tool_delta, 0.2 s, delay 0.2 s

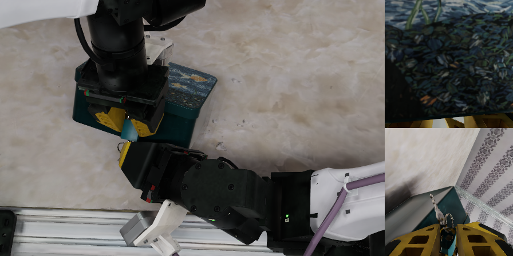R -75 599 206, -77 35 54, -52 -83 -20, 12. L -78 588 237, 2 94 -35, 96 -12 -26, 23. Camera 709, 0 93 37, 100 0 0

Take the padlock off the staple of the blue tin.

R500501502502503503488 L499498503503494496477
